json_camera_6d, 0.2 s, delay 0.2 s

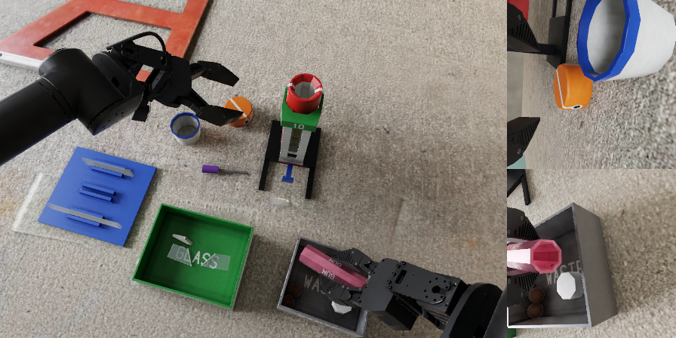R 142 179 680, -38 2 92, -55 80 -25, 33. L -33 -148 822, 84 13 53, -12 -90 41, 81. Camera 761, 0 -41 -91
{"right": {"position": [0.142, 0.179, 0.680], "rotation": [0.739, 0.606, 0.295, -0.554, 0.795, -0.245], "gripper": 0.033}, "left": {"position": [-0.033, -0.148, 0.822], "rotation": [-0.535, 0.408, 0.740, -0.121, -0.904, 0.411], "gripper": 0.081}}

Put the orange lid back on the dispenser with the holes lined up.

{"right": {"position": [0.143, 0.182, 0.685], "rotation": [0.738, 0.609, 0.289, -0.557, 0.793, -0.246], "gripper": 0.023}, "left": {"position": [-0.033, -0.148, 0.822], "rotation": [-0.536, 0.408, 0.739, -0.121, -0.903, 0.411], "gripper": 0.082}}
